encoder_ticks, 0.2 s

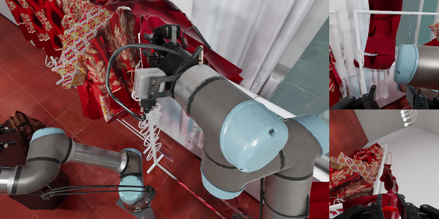R joints 138 -95 38 -108 -81 106, 177 203 2057, 53 81 -25, 40 2 92, 29. L joints 36 -133 -15 -189 77 -5, -91 705 1598, 70 -60 -38, -65 -76 0, 54. Camera -127 -2 2360, 48 26 -83, 48 -88 0
3613,965,2481,819,1126,3258,29,2457,534,1874,-101,2928,1989,54

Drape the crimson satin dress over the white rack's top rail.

3620,967,2485,811,1122,3256,0,2457,534,1874,-101,2928,1989,54
